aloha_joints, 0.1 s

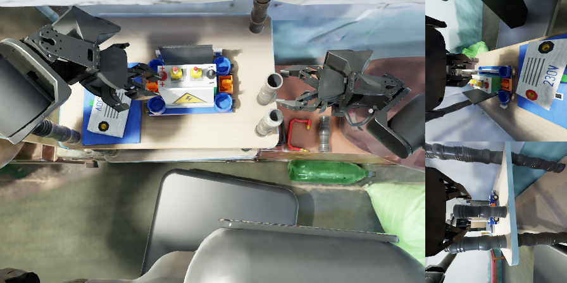R joints -40 -65 70 -106 126 8 -40, 404 -98 110, 10 96 -26, -99 11 0, 62. L joints -78 81 -79 -130 -129 -41 50, 369 194 175, 6 -62 -79, 100 9 0, 30. Camera 168 55 730, 16 1 -99, 5 -100 0
[-1.369, 1.414, -1.386, -2.269, -2.246, -0.709, 0.877, 0.29, -0.700, -1.137, 1.230, -1.850, 2.200, 0.132, -0.695, 0.60]

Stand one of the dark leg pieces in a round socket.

[-1.369, 1.414, -1.386, -2.269, -2.246, -0.709, 0.877, 0.30, -0.698, -1.118, 1.235, -1.841, 2.208, 0.129, -0.685, 0.60]
